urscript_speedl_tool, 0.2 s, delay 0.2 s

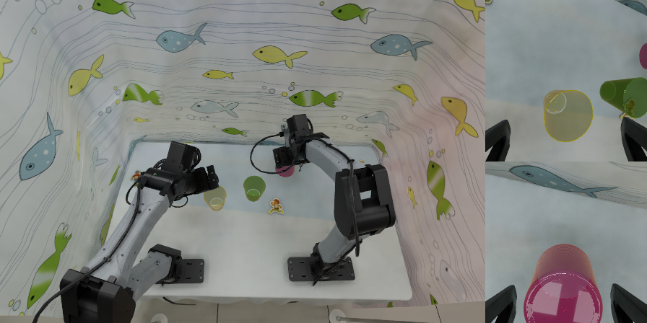R 177 812 478, -8 93 36, 98 0 21, 79. L -115 734 340, 25 88 40, 93 -34 16, 96. Camera 891, 1 87 50, 100 -2 0

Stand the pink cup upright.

speedl(in_tool([0.001, -0.002, 0.003, -0.01, 0.00, 0.00]), a=5) # right
rq_move(86) # right
speedl(in_tool([0.005, -0.006, 0.002, 0.01, 0.00, -0.03]), a=5) # left
rq_move(6) # left
